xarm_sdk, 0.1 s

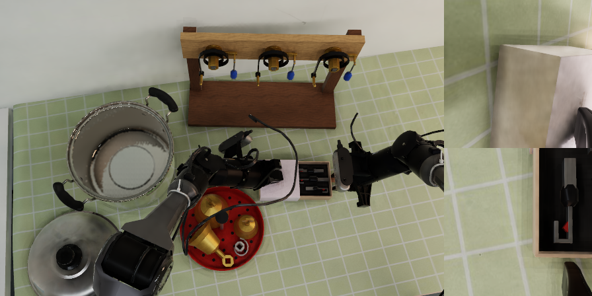R 315 -229 24, 4 43 -90, 99 -14 -2, 22. L 343 -88 49, 1 -78 -63, 1 -63 78, 3. Camera 95 74 987, 33 -5 -94, -15 -99 0
right.set_servo_cartesian([315.2, -228.8, 24.1, -179.0, -25.4, 81.8])
right.set_gripper_position(184)
left.set_servo_cartesian([343.5, -88.4, 49.1, 129.1, 0.0, 0.6])
left.set_gripper_position(21)

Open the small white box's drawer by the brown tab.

right.set_servo_cartesian([320.0, -229.8, 25.4, -180.1, -25.4, 81.6])
right.set_gripper_position(190)
left.set_servo_cartesian([341.6, -86.5, 44.1, 130.3, 0.2, 0.4])
left.set_gripper_position(24)
